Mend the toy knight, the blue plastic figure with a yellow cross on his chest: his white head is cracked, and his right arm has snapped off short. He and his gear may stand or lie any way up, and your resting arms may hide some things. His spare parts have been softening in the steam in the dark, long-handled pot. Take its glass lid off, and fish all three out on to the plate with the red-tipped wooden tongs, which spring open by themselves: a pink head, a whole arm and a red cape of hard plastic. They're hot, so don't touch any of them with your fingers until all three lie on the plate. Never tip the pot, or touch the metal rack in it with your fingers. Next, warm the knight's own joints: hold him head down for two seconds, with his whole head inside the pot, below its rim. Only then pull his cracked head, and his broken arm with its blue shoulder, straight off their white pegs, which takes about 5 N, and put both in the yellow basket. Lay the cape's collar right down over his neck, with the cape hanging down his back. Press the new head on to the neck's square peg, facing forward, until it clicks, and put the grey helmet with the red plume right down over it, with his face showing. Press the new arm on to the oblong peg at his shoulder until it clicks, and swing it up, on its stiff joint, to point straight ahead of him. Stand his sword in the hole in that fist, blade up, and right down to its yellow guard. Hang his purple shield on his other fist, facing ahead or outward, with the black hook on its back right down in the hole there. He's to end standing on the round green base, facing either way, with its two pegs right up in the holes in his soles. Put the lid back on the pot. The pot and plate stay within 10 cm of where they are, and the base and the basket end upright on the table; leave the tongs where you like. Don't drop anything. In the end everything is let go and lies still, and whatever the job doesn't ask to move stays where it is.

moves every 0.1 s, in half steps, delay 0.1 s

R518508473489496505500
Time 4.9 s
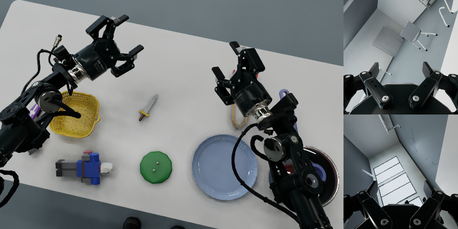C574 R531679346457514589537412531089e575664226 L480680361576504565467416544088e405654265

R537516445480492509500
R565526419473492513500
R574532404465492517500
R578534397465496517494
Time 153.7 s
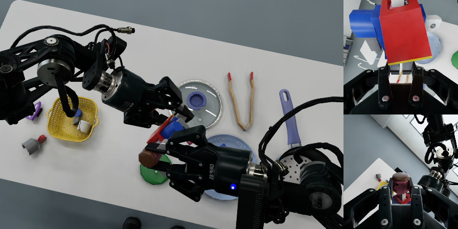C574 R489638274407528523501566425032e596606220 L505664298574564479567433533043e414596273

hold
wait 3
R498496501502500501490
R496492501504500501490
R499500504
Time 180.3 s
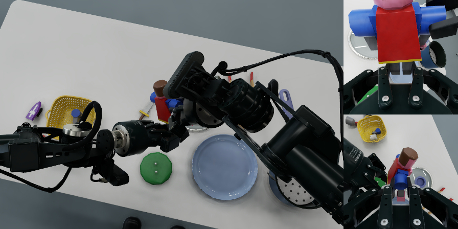C574 R502670308466588532447510416026e562591243 L505694298572564526433555550043e401628273

R501502496528474480490
R501502496528474480490
R503502495528474480490
R503504495528474480490
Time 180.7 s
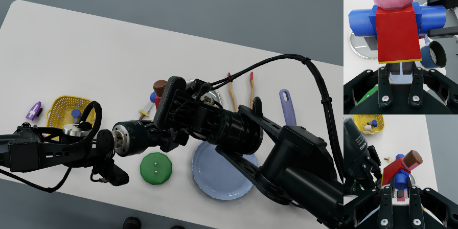C574 R502670308471585545467535412026e562588240 L505694298572564526433555550043e401628273

R503504497527474478490
R503504497527474478490
R503504497528474480490
R503506497528474480490
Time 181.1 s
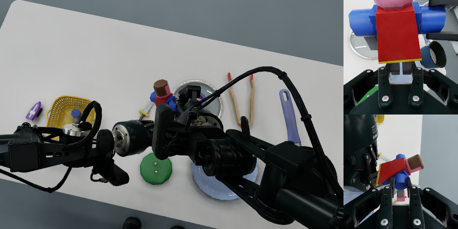C574 R503670308473578557490557418026e562585239 L505694299572564526433555550043e401628273

R505506495528476480490
R505504495527476478490
R503506495527474478490
R503506497527474478490
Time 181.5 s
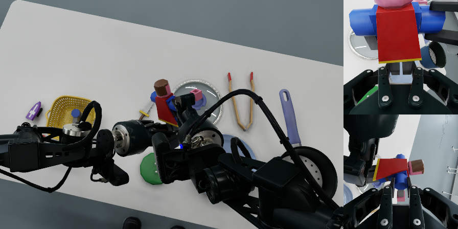C574 R503670308472568568514573433026e561584238 L505694299572564526433555550043e401628273

R503506497527474478490
R503506497527476478490
R503506497515486488490
R503506497
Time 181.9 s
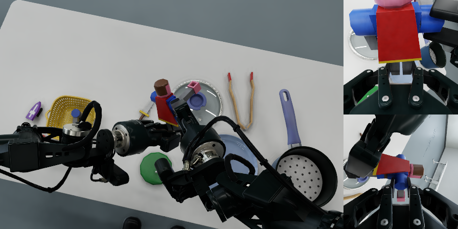C574 R503671308469558575535581452026e559584239 L505694299572564526433555550043e401628273

R503506497
R503506497
R503506497
R504504499
R504504499
R504504499
R504502499
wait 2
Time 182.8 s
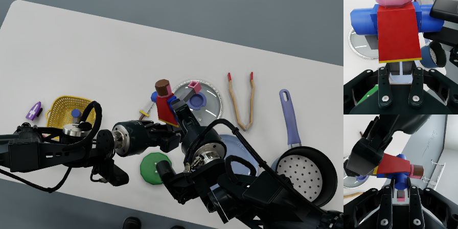C574 R503671308468558575536581453026e559585239 L505694298572565526433555550043e401628273

hold
R499500498500500500514
R499500498500500500512
R500500500500500500510
R497494505
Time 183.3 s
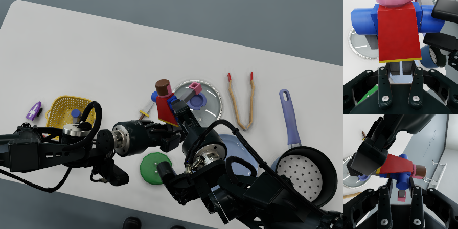C574 R504672307469559575537580452036e559585239 L505694299572564526433555550043e401628273

R497494505
R497496503
R497496503
R496498501
hold
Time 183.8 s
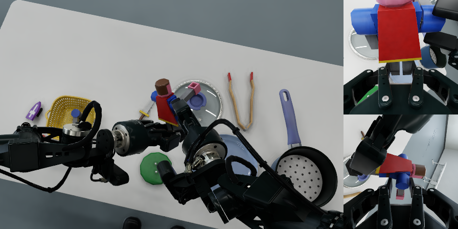C574 R504671307469558575536580453037e559585239 L505694299572564526433555550043e401628273

hold
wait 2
R509484479
R516470460
R553450474492522508500 L490524484519518501490
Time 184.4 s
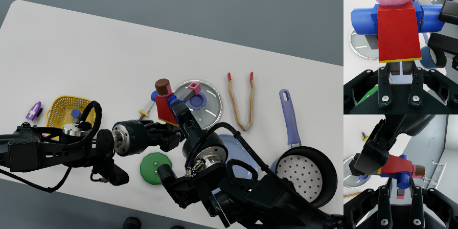C574 R504670304468558575537580453037e560583237 L505694299572564526433555550043e400628273

R585442492484542517500 L478548471536536503490
R597450532481556524500 L460570451542548503490
R599468561479564524500 L458570449548552502490
R580476560484554519500 L453584446550554503490
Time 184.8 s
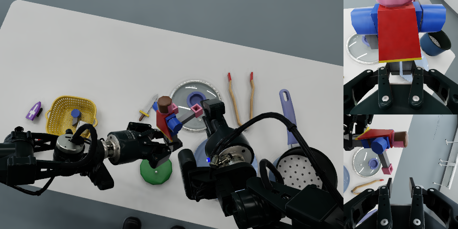C574 R521662305485566574509575435037e568579228 L501702293579557523451535580043e397631271

R559482542488540516500 L453594448550554503490
R530492521494520508500 L459608453543546505490e502556483
R511496510499506502500 L468612457536540503490e514568484
L481594468521524501490
